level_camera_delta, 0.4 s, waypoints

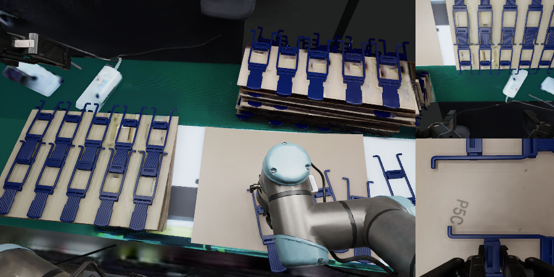R 105 756 188, 0 100 0, 13 0 -99, 22. L -293 339 331, 7 88 47, -99 1 13, 88. Camera 779, -6 88 47, 100 6 0

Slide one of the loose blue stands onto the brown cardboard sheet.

R500497508500531500478
